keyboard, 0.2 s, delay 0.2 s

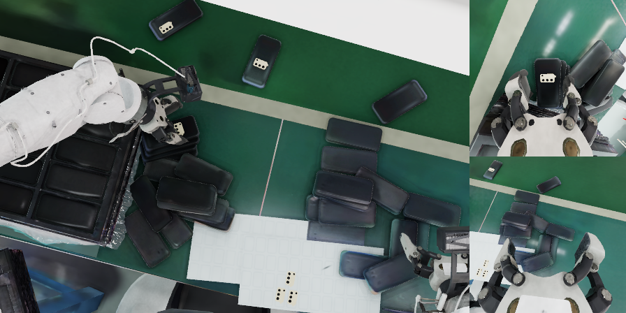R 368 985 31, -3 58 81, 100 0 4, 120. L -123 1110 258, 47 88 -5, 31 -22 -92, 65. Camera 1148, 0 99 17, 100 0 0

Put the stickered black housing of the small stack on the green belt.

L> f2 s1 x18
